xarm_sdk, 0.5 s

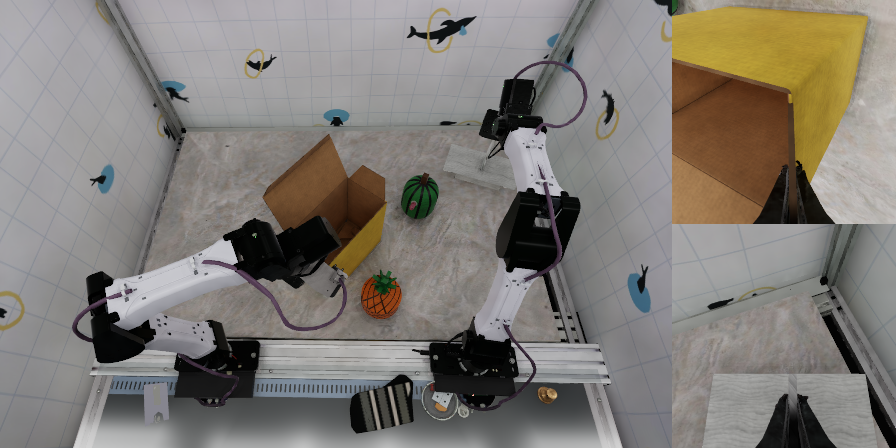R 550 -409 218, 69 -27 -68, -36 -93 0, 4. L 172 74 226, 47 -14 -87, -70 55 -47, 2. Camera -165 -14 946, 50 4 -87, 2 -100 -3
right.set_servo_cartesian([549.8, -409.4, 218.2, 179.7, -47.4, -21.0])
right.set_gripper_position(35)
left.set_servo_cartesian([171.6, 74.0, 225.8, -151.9, 9.0, -123.3])
left.set_gripper_position(22)

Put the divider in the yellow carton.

right.set_servo_cartesian([476.4, -392.5, 327.4, 180.0, -48.2, -12.1])
right.set_gripper_position(0)
left.set_servo_cartesian([171.8, 73.8, 225.9, -151.9, 9.0, -123.3])
left.set_gripper_position(0)
